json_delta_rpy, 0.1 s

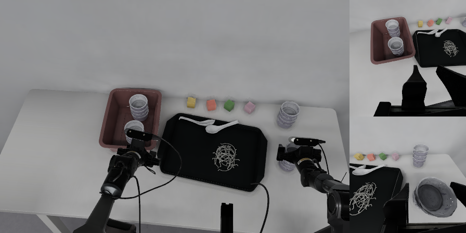R 361 -302 118, 82 0 -57, -1 -100 -1, 99. L 256 243 207, 64 -16 -75, -24 -97 0, 49. Camera -322 98 1237, 58 4 -81, 7 -100 0

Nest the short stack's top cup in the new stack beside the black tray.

{"right": {"position": {"x": 2.0, "y": 0.4, "z": 6.8}, "rotation": {"roll": 0.0, "pitch": 3.7, "yaw": -0.1}, "grip": 1.00}}
